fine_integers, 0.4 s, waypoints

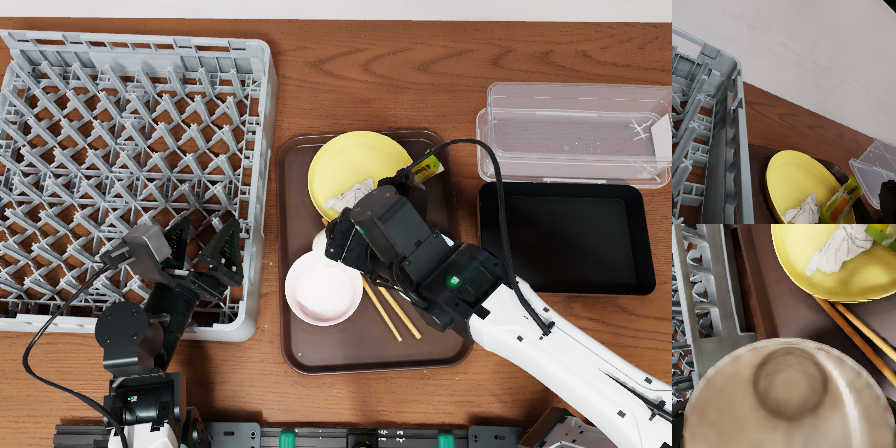R 273 17 169, 44 41 -80, -19 -83 -53, 74. L 280 213 193, 95 -31 -10, -21 -81 54, 90. Camera 44 39 902, 32 1 -95, 1 -100 0
27333,1733,16917,-25483,4186,-5317,7431,28008,21319,19345,19588,2604,16181,9020

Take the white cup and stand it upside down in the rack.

31043,-204,18628,-19549,5516,-2966,6986,30861,14925,21452,16610,3153,9394,9020
